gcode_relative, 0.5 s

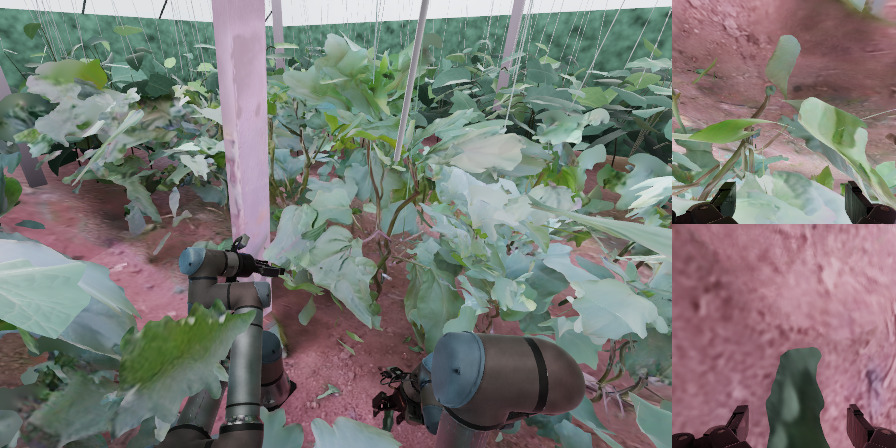R 133 -19 24, -12 40 -91, -49 77 41, 80. L 149 435 420, 86 -17 -48, 13 98 -11, 88. Camera -542 -281 1079, 74 50 -45, 56 -83 0

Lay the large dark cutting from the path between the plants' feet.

T1 G91 G1 X0.5 Y0.0 Z0.9 A0.0 B0.0 C0.0 S79.9
